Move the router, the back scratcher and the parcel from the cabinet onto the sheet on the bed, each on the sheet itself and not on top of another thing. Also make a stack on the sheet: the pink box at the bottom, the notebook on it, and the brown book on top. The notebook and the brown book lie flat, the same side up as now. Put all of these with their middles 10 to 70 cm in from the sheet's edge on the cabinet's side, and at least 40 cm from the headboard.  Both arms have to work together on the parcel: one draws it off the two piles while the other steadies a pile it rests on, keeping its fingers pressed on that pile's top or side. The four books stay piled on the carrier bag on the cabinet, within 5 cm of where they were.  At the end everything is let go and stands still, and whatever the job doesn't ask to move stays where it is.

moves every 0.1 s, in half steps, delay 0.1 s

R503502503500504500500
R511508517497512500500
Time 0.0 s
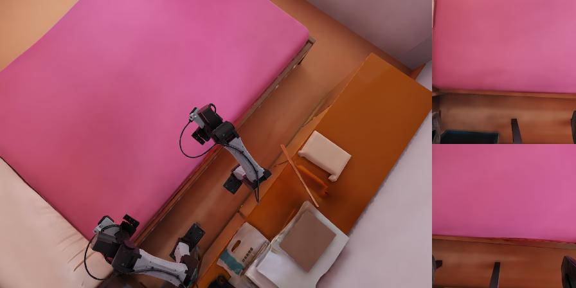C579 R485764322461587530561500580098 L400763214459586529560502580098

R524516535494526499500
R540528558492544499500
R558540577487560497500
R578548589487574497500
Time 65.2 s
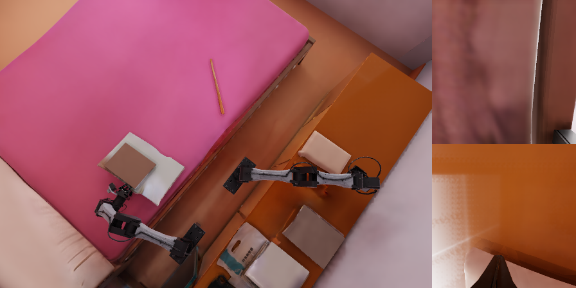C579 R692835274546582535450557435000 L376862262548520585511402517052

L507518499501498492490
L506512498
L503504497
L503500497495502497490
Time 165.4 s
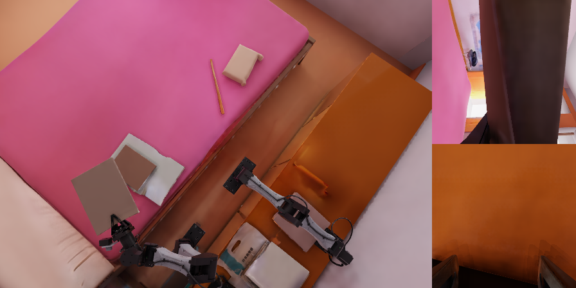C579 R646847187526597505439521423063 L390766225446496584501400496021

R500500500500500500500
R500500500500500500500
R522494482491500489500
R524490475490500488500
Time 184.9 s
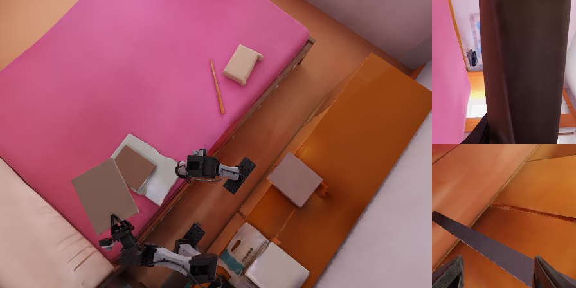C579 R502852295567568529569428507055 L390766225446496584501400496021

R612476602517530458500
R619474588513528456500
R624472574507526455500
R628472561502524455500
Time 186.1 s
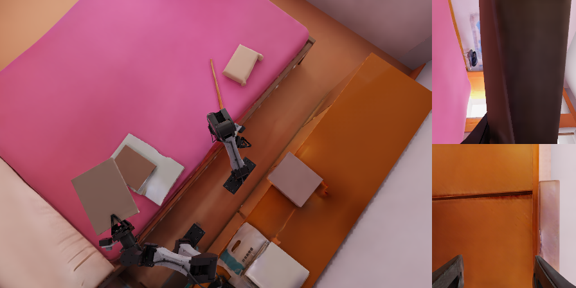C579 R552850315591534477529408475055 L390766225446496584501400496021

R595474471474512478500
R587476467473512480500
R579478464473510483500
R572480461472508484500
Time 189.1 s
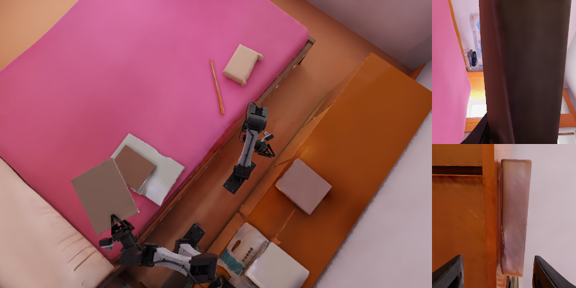C579 R586846298578512438508401490055 L390766225446496584501400496021

R547456510531544500500
R548450505530544501500
R548448499527542501500
R550448492527542501500
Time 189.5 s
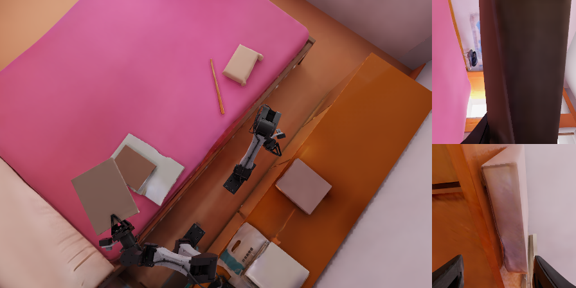C579 R594841299564521426502403474055 L390766225446496584501400496021

R551446486528542500500
R553444480532542497500
R555444478533542496500
R556448474535540495500
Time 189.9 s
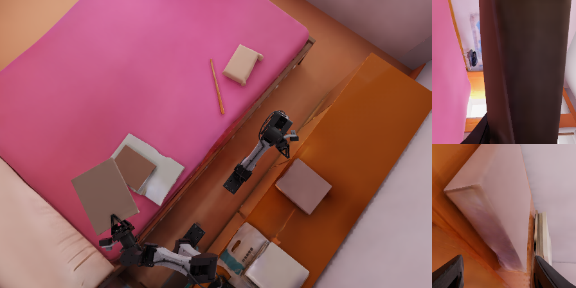C579 R603834295545531416492408462055 L390766225446496584501400496021

R558450470535540492500
R559454464534538490500
R560458463534538488500
R542468478526524491500
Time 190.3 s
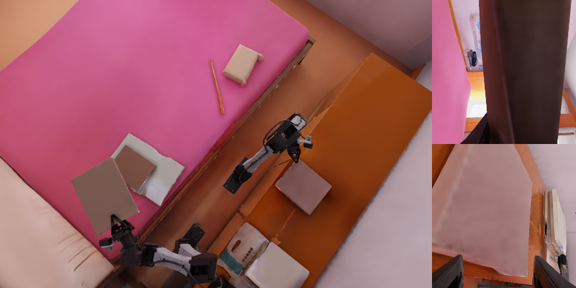C579 R613829288526542413477415452055 L390766225446496584501400496021

R542472476527522488500
R547472469530524486500
R546472480527520483500
R557474471529524479500
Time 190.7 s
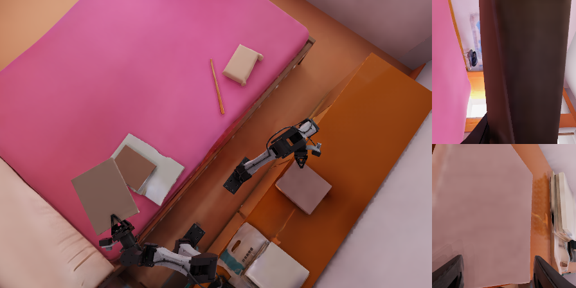C579 R619827280514549414467420449055 L390766225446496584501400496021

R564478468531524475500
R562482475528520474500
R566488467527520473500
R568494462526520471500
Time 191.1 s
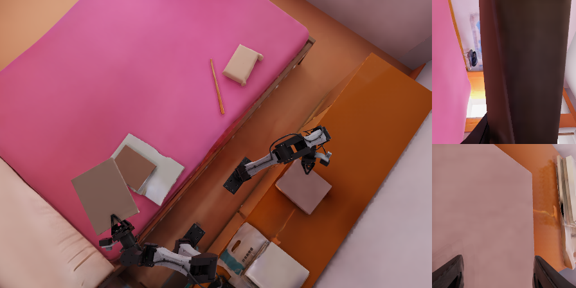C579 R625825272505556417454428448055 L390766225446496584501400496021

R570498466526520471500
R575504459524520470500
R577512455523518471500
R576518453521518472500
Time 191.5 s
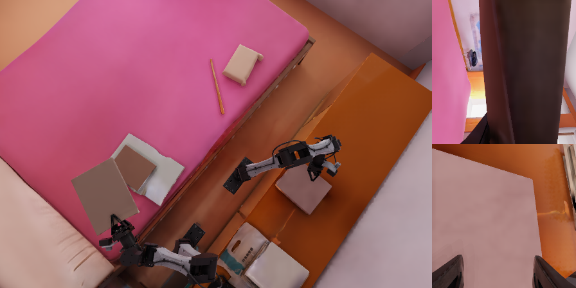C579 R633824263500563422440438449055 L390766225446496584501400496021

R575520449520516471500
R578520446519516469500
R576518448517514468500
R578516444516514466500
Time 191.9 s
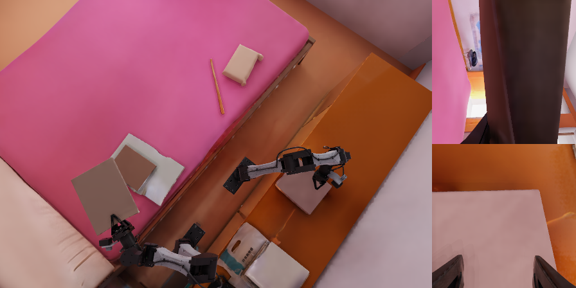C579 R639827252496569427429446454055 L390766225446496584501400496021

R577516439515514467500
R577514439513512466500
R574512445510510468500
R566508454509506470500
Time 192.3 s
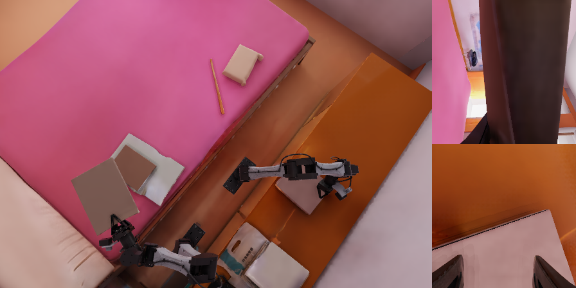C579 R645830240494573432420456460055 L390766225446496584501400496021

R563504463507504471500
R558502470506502472500
R558500476504502473500
R553498480504500476500
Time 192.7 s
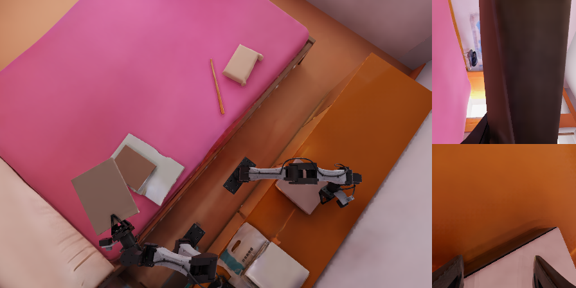C579 R648832233495575434415462463055 L390766225446496584501400496021

R550496485502500477500
R548494486503498479500
R548494486502498480500
R547494485501498479500
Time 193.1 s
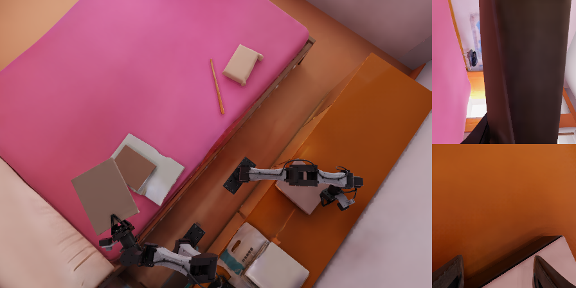C579 R650833230496575435413464465055 L390766225446496584501400496021

R546494483501500479500
R544494490502498480500
R542494494500498482500
R543494498500496482500
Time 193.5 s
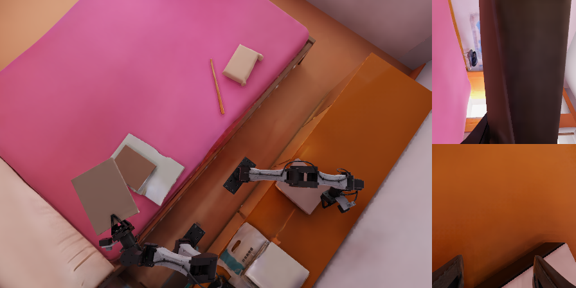C579 R650833228496576435412466466055 L390766225446496584501400496021

R541492500500496482500
R541490500500496482500
R540490501500496482500
R537490501500496484500
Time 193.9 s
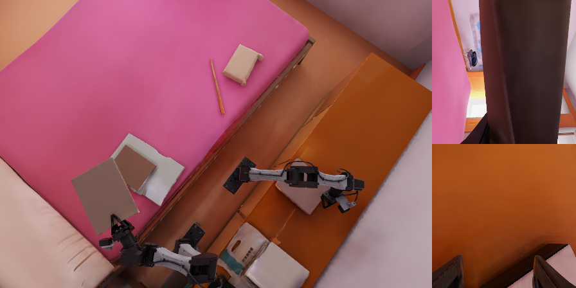C579 R651833228497576435412467466055 L390766225446496584501400496021

R528492500500498487500
R518494500499498493500
R508500501
hold
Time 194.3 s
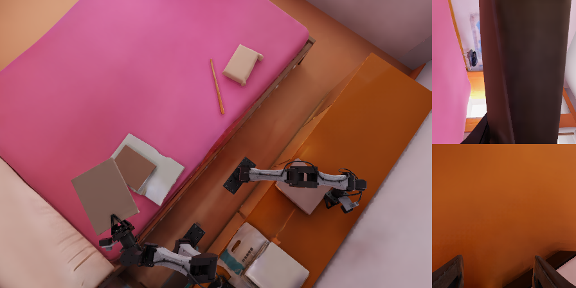C579 R656832227503576435410473465055 L390766225446496584501400496021

R498504501
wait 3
R498508501
R497516500
R497536500502500506500
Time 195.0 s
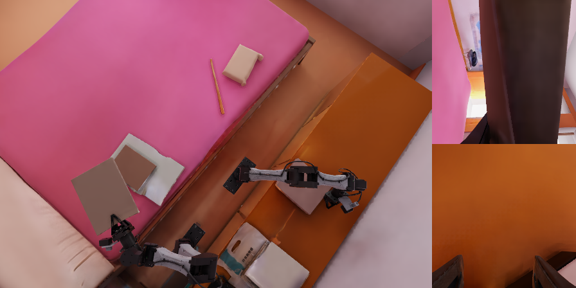C579 R656832227503576435410473465055 L390766225446496584501400496021

R496556501504500507500
R494570502503500510500
R496568501504500507500
R493552504505500506500
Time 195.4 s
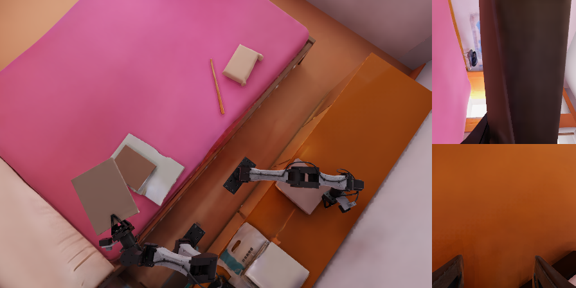C579 R655842228500577436412470464055 L390766225446496584501400496021

R492538506507498505500
R482524512511496507500
R473518517513496510500
R465510524517494512500
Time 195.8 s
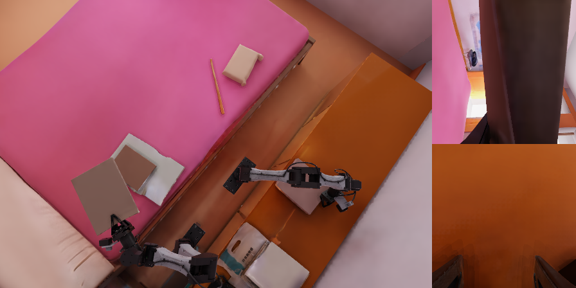C579 R655846229500578438413470462055 L390766225446496584501400496021

R456508531523494515500
R447508539528494521500
R440508544530494524500
R431508549533494527500
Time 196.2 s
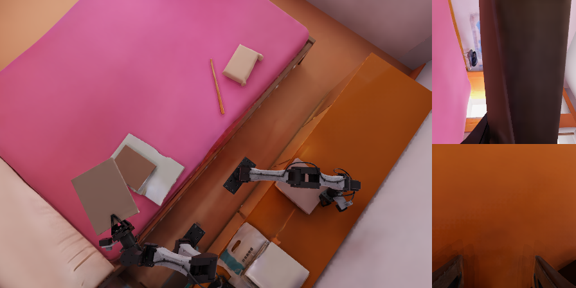C579 R655846230501581442414471458055 L390766225446496584501400496021

R420506551534494532500
R414508556536496535500
R411508558538496536500
R409508559538496536500
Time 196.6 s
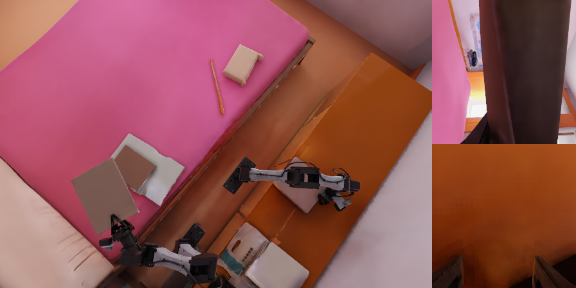C579 R651846233498586450417471452055 L390766225446496584501400496021

R406508562538496536500
R403510562538496536500
R402512563538496536500
R402514563536496535500
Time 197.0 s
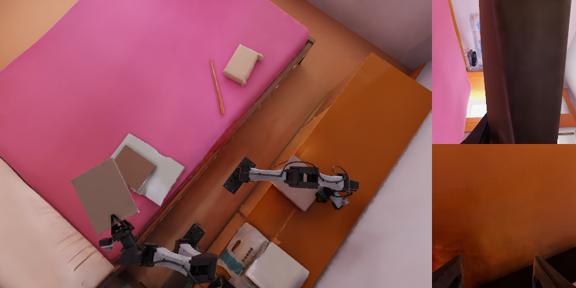C579 R647845237495591458420472447055 L390766225446496584501400496021

R403516562536496535500
R405516560534498534500
R408518558534498534500
R413518551531498534500
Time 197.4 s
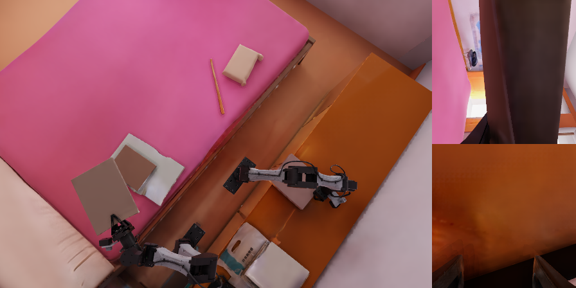C579 R643845241494594466423474442055 L390766225446496584501400496021

R417516547528500534500
R431514533524500532500
R445510522522500533500
R458490509518500532500
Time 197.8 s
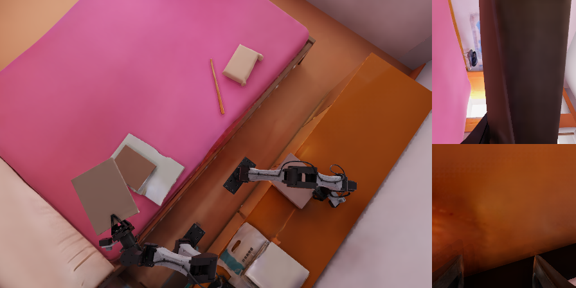C579 R642845242491595471424475440055 L390766225446496584501400496021

R473472499510500528500
R477434498508500522500
R479402494504500517500
R471408496503500516500
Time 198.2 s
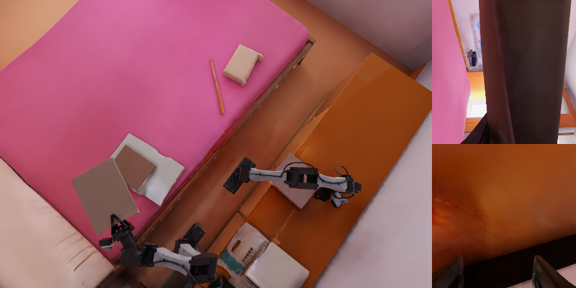C579 R644837242487596474426473439055 L390766225446496584501400496021

R461428496504502517500
R455464498504502520500
R462480498504502517500
R469492497503502513500
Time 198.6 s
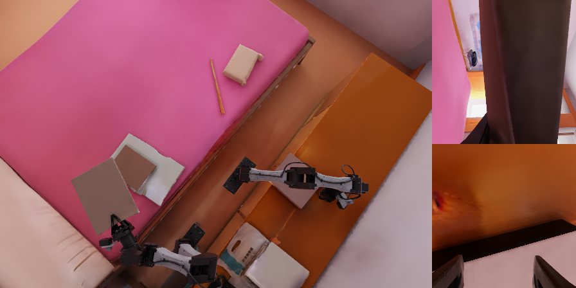C579 R643829242484595474427471439055 L390766225446496584501400496021

R473496496503502510500
R476498496502502509500
R476498496502502509500
R479498497502500509500
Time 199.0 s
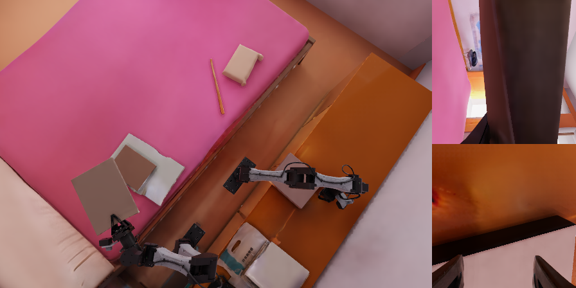C579 R642829242482595474427470439055 L390766225446496584501400496021

R485498497502500506500
R490498498
R496500498
R499498498
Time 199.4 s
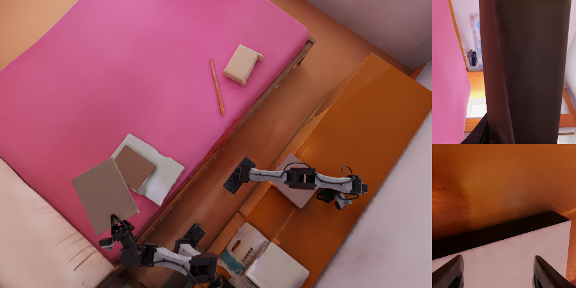C579 R640829242479595475428468439055 L390766225446496584501400496021

R500496497
R500496497
R502496499
R503494497
R506492498
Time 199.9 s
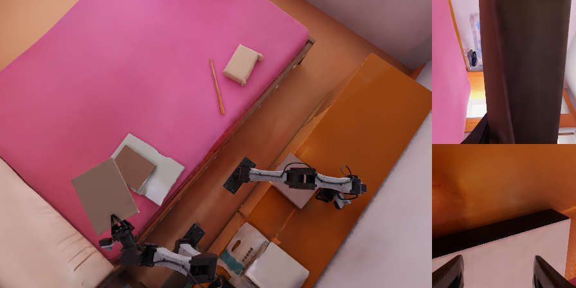C579 R639830242478594475428467439055 L390766225446496584501400496021

R506492498
R506492498
R507484512498496494540
R508476522495494494540
R505466547490488490525
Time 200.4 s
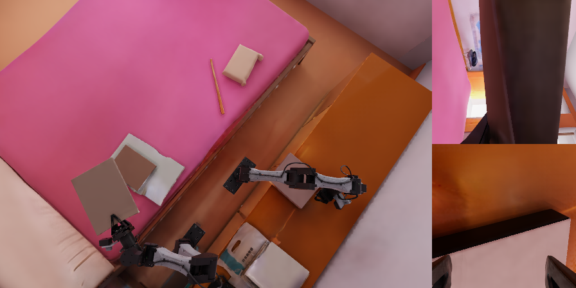C579 R639829242478594475428467439083 L390766225446496584501400496021

R505456569484482490505
R505460576485482491500
R506468580484480490500
R497482575484482493500
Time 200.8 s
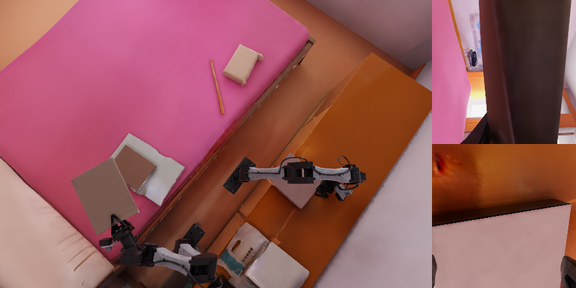C579 R639823254485593467435466432097 L390766225446496584501400496021

R490490570483482496500
R494492578482480494500
R492496582482480494500
R488498577481480495500
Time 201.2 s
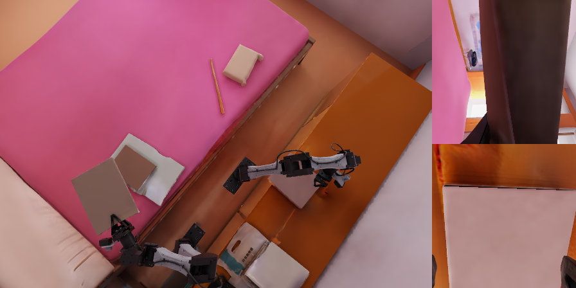C579 R637823265487591460443460428097 L390766225446496584501400496021

R483502576481480495500
R479504575481478495500
R476504569481478495500
R472504570481476495500
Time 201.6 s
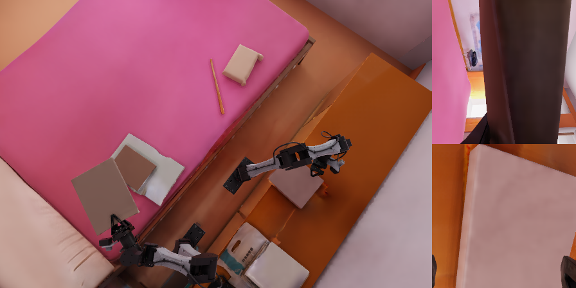C579 R633825278492587451454453425097 L390766225446496584501400496021

R468506568479476497500
R467506564479478497500
R461508563477476498500
R456510560477474498500
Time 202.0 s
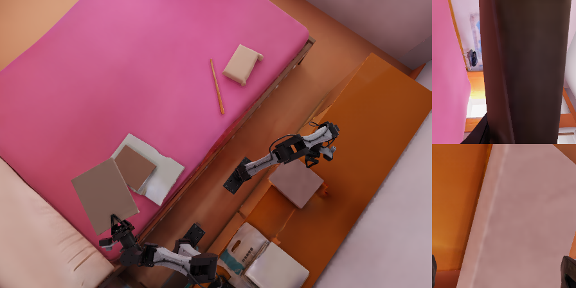C579 R627827289498582442467445423097 L390766225446496584501400496021

R458512550477476498500
R454512548477474498500
R453512549476472496500
R459512539479476497500
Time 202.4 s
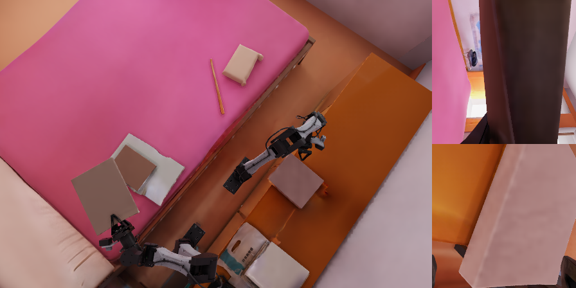C579 R619829298506575434480436426097 L390766225446496584501400496021

R455512540476474496500
R449516539473470496500
R459516526476476496500
R454520525475472498500
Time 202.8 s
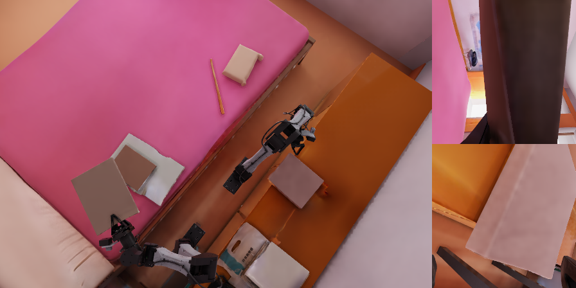C579 R611831306517568429492429430097 L390766225446496584501400496021

R451524522472470497500
R441528520466466497500
R435530522463460496500
R439532514461460496500
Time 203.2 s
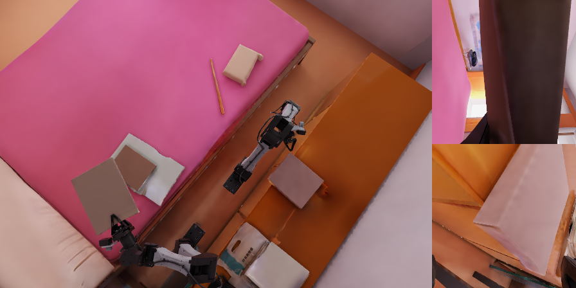C579 R602833310530559425503421439097 L390766225446496584501400496021

R444532505459462495500
R452530495461462491500
R454528491461460491500
R457530486463458486500
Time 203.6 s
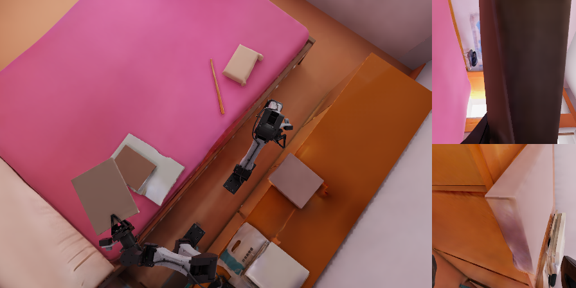C579 R592837312546545424514411456097 L390766225446496584501400496021

R463534484466458484500
R470540470469458481500
R477540462472458482500
R487530472480470485500
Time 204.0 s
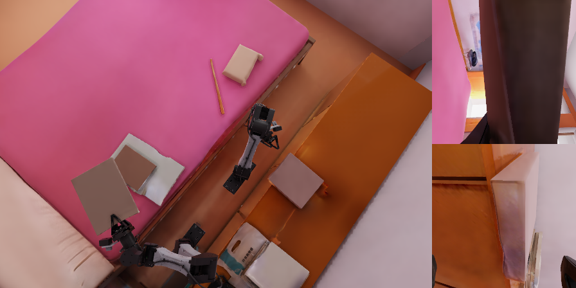C579 R586841308565529429516404476097 L390766225446496584501400496021

R495524475486474486500
R501520476489478486500
R497518468485478489500
R496516470485482491500
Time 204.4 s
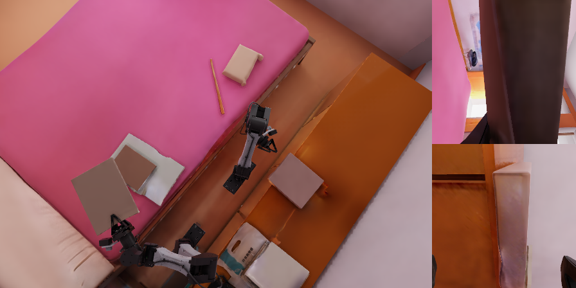C579 R584844304574520436513402485097 L390766225446496584501400496021

R497514477488484492500
R497510484492486494500
R497510484491488495500
R496508483491488495500
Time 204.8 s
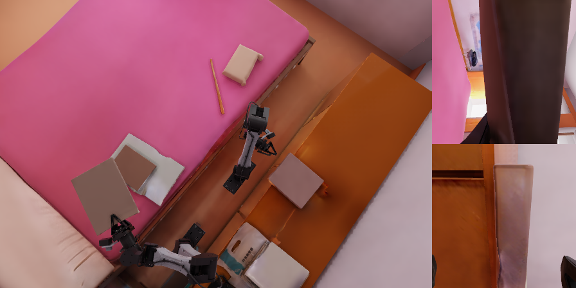C579 R584845300579515440511401489097 L390766225446496584501400496021

R495508481489490496500
R494508477489490496500
R494506484490492498500
R495506488493494498500
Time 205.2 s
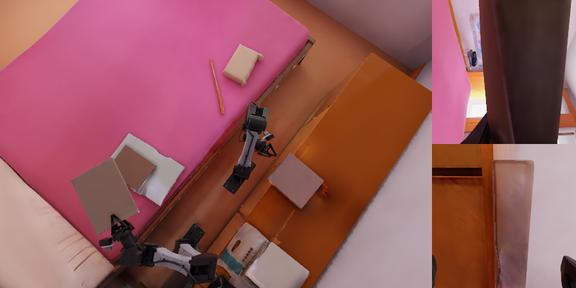C579 R584846298581513442510401491097 L390766225446496584501400496021

R496504493493494498500
R495504494492496499500
R494504492492496499500
R494504492490496500500
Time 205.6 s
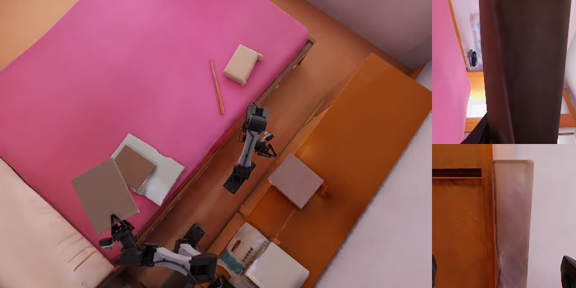C579 R584846298582512444509401491097 L390766225446496584501400496021

R496502493493498501500
R499498496
R500496497
hold
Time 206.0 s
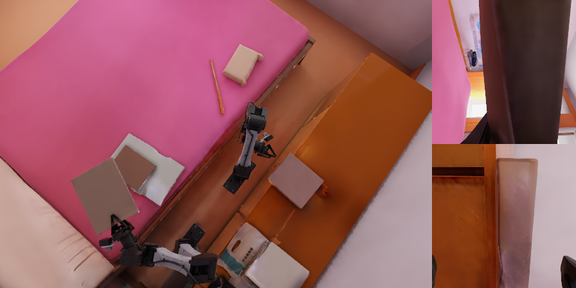C579 R584847297582511444509401493097 L390766225446496584501400496021

hold
R499498498
hold
hold
hold
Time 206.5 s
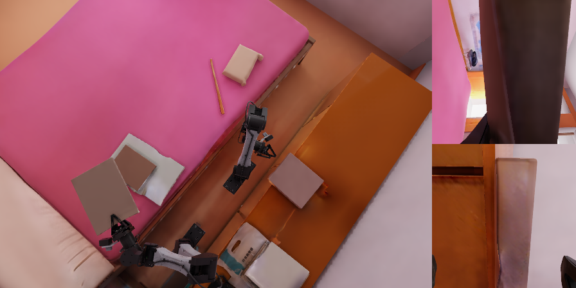C579 R584847297582511444509401493097 L390766225446496584501400496021

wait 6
R502500493500502500500
R505500488500506500500
R512500474500514500500
R518500462500520500500
R525500448500526500500
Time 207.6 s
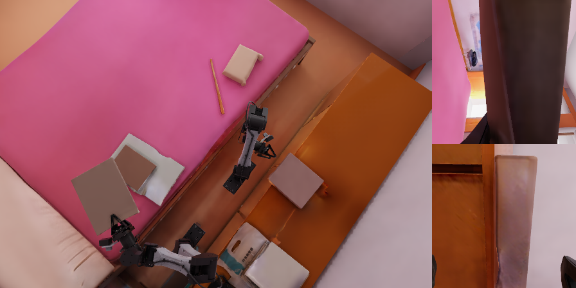C579 R585847295580511441509401494097 L390766225446496584501400496021

R526500447500526500500
R530500452500518500500
R534502459502512499500
R536502468
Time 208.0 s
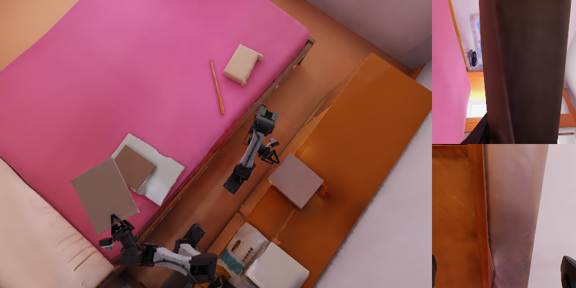C579 R588846287571510431509401495097 L390766225446496584501400496021

R538504477506498498500
R534502488507496496500
R533500496511494494500
R531500503512494493500
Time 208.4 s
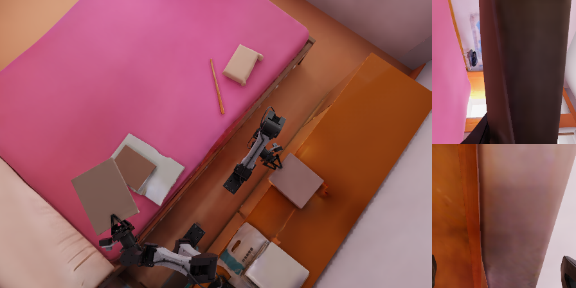C579 R592847280569510429511401497097 L390766225446496584501400496021

R530500501512496493500
R530500501509496492500
R527500504509496492500
R527498504508496491500
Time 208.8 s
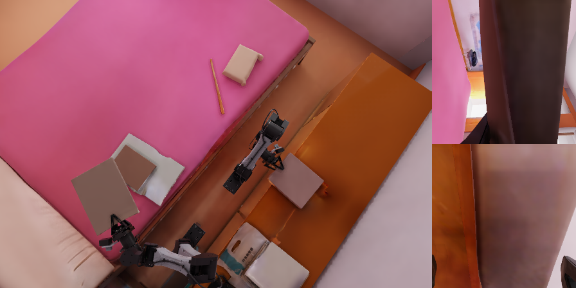C579 R594847278570511429512401497097 L390766225446496584501400496021

R527494504510496490500
R526494507510498490500
R522492511511498488500
R520494515510498490500
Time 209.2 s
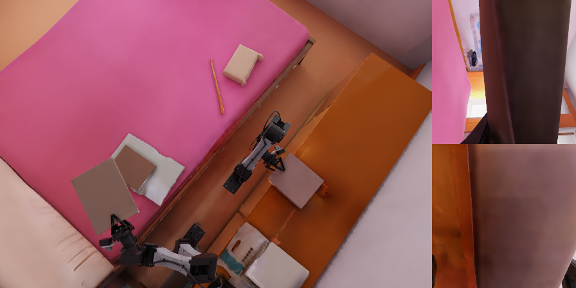C579 R595847277570511429513401497097 L390766225446496584501400496021

R516492513510498490500
R516492513510498490500
R516492513510498490500
R513492510508498491500
